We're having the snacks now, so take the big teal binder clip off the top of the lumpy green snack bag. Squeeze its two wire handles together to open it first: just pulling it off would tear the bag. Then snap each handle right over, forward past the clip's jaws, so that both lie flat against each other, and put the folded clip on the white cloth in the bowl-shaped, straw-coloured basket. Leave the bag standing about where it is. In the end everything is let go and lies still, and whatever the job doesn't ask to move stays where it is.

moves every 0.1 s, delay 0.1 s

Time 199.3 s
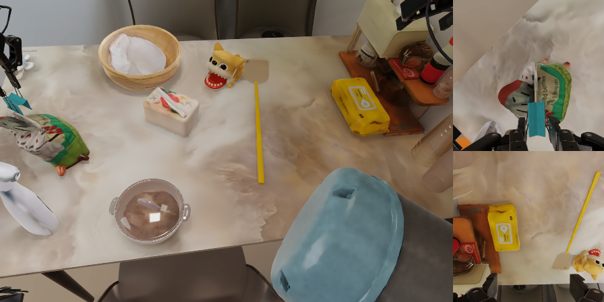C554 R601590394493589545401499487088 L392635382510598481553511584032

L501495500
L501497501
L501498501
hold
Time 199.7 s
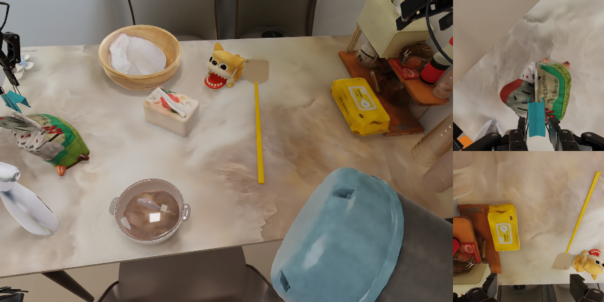C554 R601590394493589545401499487088 L392634382510598481553511584032

hold
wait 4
L503501503500498499500
L513500512501492495500
L528498526503484490500
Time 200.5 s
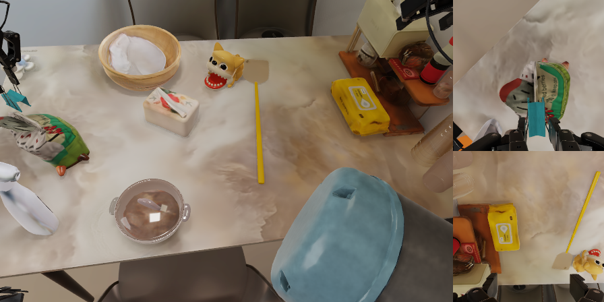C554 R601590394493589545401499487088 L393634383510598481553511584032

L544494541505474484500
L559488555506467478500
L569480566505461472500
L574471571504459467500
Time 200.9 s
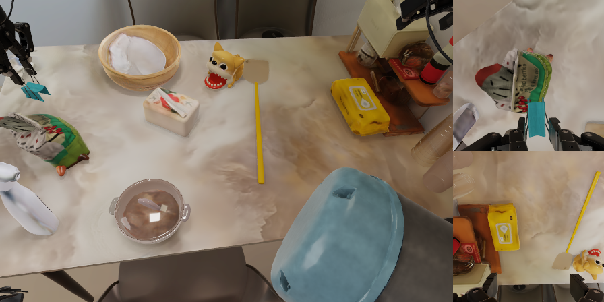C554 R601590394493589545401499487088 L402633391524596488537503593032

L574463571501460464500
L570457565499463463500
L561456556496469465500
L549459545496476469500
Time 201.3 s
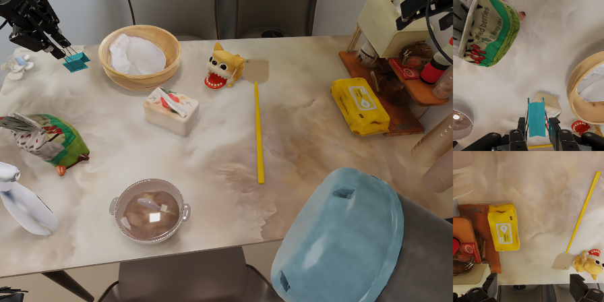C554 R601590394493589545401499487088 L420625408552585503504495600032

L535467532496483477500
L522477520497489485500
L512486511498494491500
L506493506499497495500
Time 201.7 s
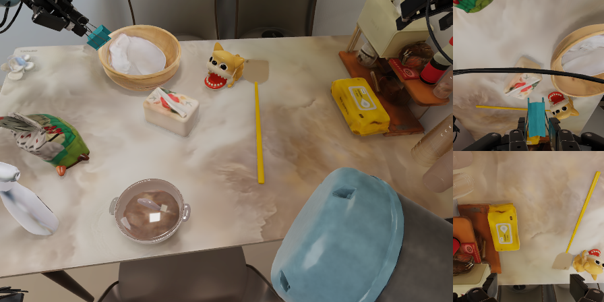C554 R601590394493589545401499487088 L431616417568572510486499599032

L502497503
L501498502
hold
hold
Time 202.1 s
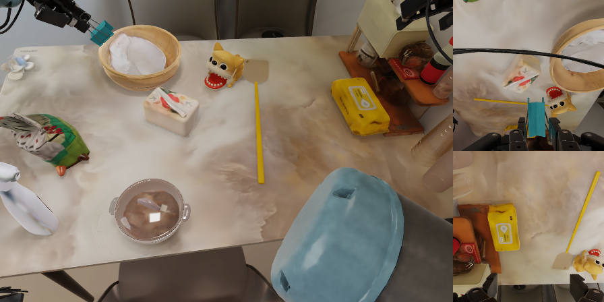C554 R601590394493589545401499487088 L431615418570571511485500599032

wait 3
R497499504500498500500
R490496514501494501500
R477491529502486501500
R460486548504477502500
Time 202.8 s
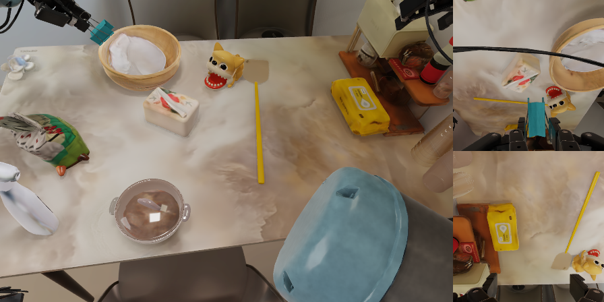C554 R599590395492589545401499484088 L431615418570570511485500599032

R438484566505468503500
R413484582506460505500
R425488568505467504500
R402492574506462505500
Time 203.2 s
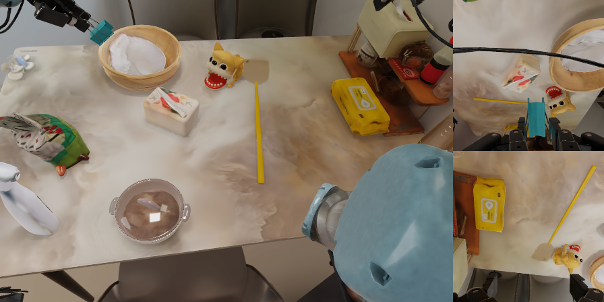C554 R587586409480587545407498462088 L431615418570571511485500599032

R376498575506457506500
R395500559505465505500
R364507560506459506500
R395508541504469505500
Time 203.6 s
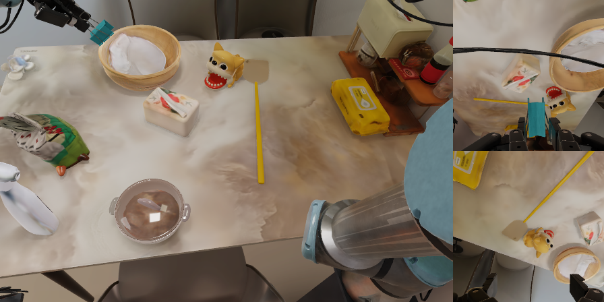C554 R559585428460584538427496432088 L431615418570571511485500599032

R362516539505462506500
R393513527504471505500
R357522521504464507500
R388519513503473505500
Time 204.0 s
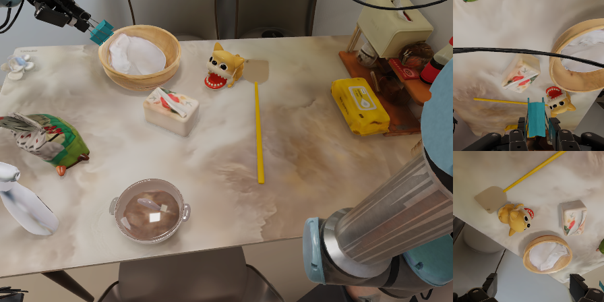C554 R534588436449581529446496416088 L431615418570571511485500599032

R354529504504466507500
R387523499503474505500
R357533487503468507500
R390526487502476505500
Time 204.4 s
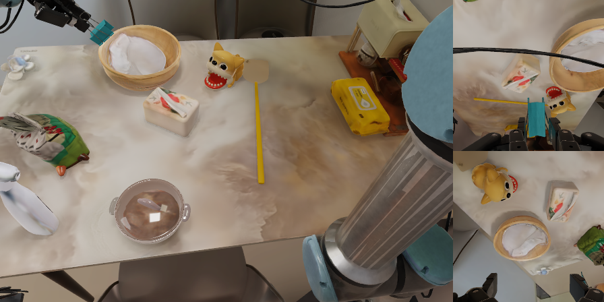C554 R500595438438577516472497404088 L431615418570571511485500599032

R367535473503471507500
R399528477502478505500
R383535464502475506500
R380539455502474506500
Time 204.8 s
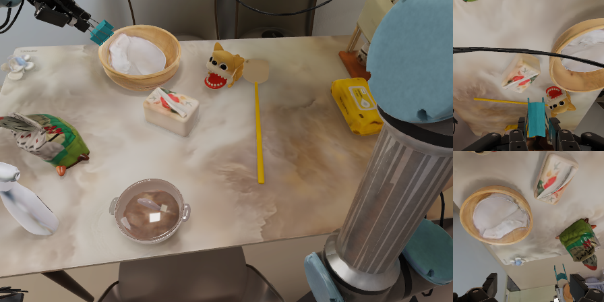C554 R472602433432574503493498400088 L431615418570571511485500599032

R404531462501479505500
R412531460501481505500
R433524467501485504500
R454517476501490503500
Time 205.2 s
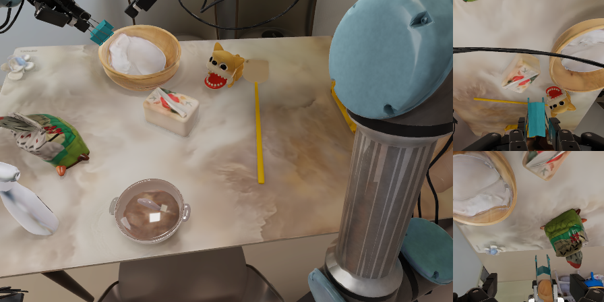C554 R450609425430571492509498400088 L431615418570571511485500599032

R471510485501494502500
R484505492500497501500
R492503496
R496501498
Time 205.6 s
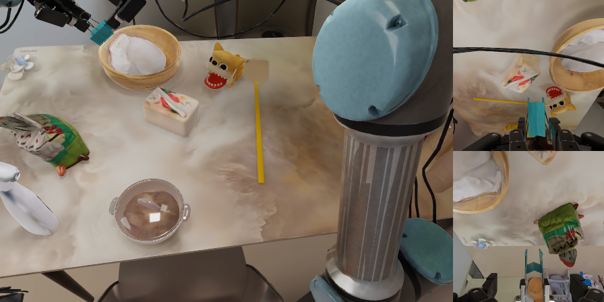C554 R442612420429570488516499401088 L431615418570571511485500599032

R498501499
hold
hold
hold
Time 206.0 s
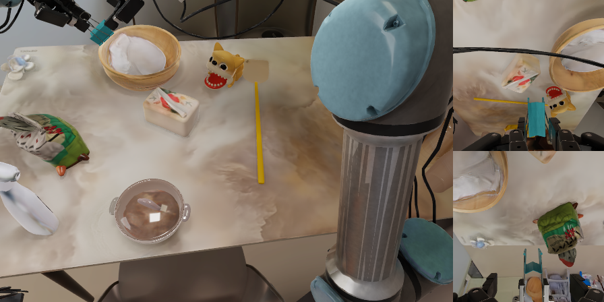C554 R441613420429570488516499401088 L431615418570571511485500599032

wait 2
R499501500500500500460
R497503499500500500460
R496504499500500500460
R496505498
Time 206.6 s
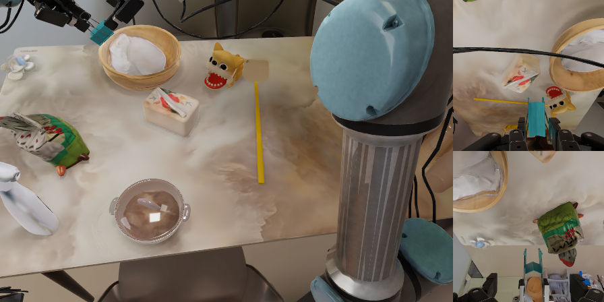C554 R440613420429569488516499401078 L431615418570571511485500599032

R496505498500500500465
R496505498500500500480
R496506498500500500494
R497506498500500500494
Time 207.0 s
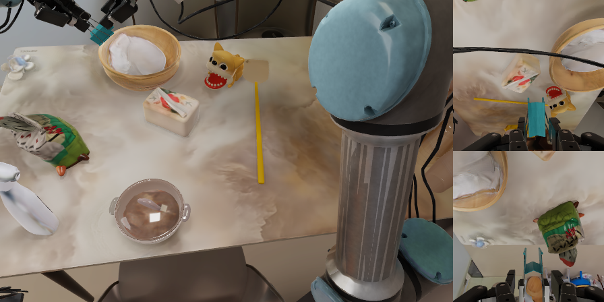C554 R439613419429569488516499401046 L431615418570571511485500599032

R497506498
R497506499
R497506499
R498505499
